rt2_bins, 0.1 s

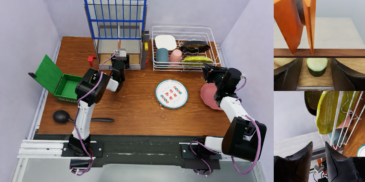R 404 -326 199, 96 1 -29, -29 0 -96, 24. L 545 138 74, 100 3 -5, 3 -100 0, 52. Camera -168 68 934, 49 -3 -87, 1 -100 5

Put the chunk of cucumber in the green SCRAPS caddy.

0 128 128 128 128 128 128 184 128 128 129 129 127 129 109
